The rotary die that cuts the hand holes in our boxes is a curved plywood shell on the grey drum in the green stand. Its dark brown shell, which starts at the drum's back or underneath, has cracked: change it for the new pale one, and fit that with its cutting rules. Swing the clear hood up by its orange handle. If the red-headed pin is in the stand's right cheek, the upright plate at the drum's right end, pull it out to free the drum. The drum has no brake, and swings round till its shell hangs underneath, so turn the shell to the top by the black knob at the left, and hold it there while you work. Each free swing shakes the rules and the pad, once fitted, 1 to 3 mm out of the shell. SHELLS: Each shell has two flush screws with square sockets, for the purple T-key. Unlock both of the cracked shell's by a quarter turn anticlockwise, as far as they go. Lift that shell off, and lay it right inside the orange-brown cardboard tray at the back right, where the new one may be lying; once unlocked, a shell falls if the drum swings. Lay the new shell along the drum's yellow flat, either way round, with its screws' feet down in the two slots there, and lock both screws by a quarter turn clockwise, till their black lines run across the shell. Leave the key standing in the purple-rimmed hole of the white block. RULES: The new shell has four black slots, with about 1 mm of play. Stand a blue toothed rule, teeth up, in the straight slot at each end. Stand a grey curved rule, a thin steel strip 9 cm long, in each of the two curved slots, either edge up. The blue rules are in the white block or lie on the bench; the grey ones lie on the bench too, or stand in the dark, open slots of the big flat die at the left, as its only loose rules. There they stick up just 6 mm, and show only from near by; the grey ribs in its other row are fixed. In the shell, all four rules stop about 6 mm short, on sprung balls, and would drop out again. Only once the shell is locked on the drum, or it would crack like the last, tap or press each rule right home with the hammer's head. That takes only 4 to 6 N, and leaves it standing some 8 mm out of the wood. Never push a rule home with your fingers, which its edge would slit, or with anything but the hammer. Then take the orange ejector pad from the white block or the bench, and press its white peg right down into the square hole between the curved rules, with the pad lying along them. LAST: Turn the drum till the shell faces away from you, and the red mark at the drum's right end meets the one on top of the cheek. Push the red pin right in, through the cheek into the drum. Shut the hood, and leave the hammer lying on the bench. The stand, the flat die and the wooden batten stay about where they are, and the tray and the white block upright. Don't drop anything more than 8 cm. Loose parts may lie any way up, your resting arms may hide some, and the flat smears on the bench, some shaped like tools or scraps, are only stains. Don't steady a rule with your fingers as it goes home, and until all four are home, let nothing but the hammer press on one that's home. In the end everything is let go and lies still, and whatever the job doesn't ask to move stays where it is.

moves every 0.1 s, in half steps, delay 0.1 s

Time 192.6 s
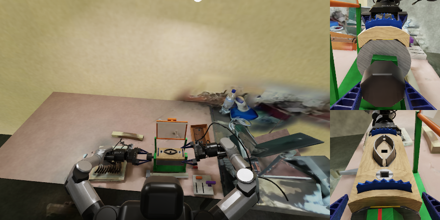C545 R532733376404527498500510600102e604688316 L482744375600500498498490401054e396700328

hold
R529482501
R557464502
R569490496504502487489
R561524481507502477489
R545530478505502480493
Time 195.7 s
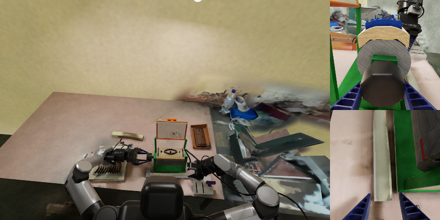C545 R543760355436577505500493600040e612678295 L482744375600500498498490401054e396700328

R484544496
R493524496500498500471
R499510497500498500471
R500502500500500500482
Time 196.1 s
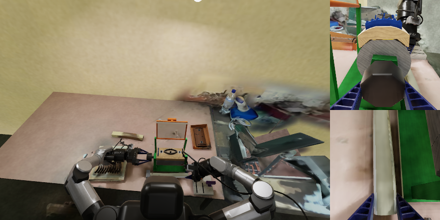C545 R541767355436576504500494600030e611679299 L482744375600500498498490401054e396700328

R501502498500500500482
R501502498500500500482
R499502484500502500490
R500502469
R499502457498502499490
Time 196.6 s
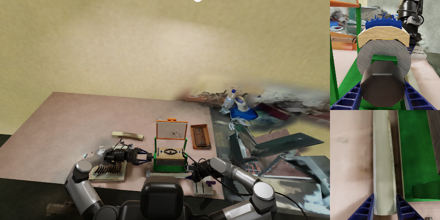C545 R541767354436576505501494600030e612679298 L482744375600500498498490401054e396700328

R498502459498504499490
R496500458
R497500456499502502490
R497502456
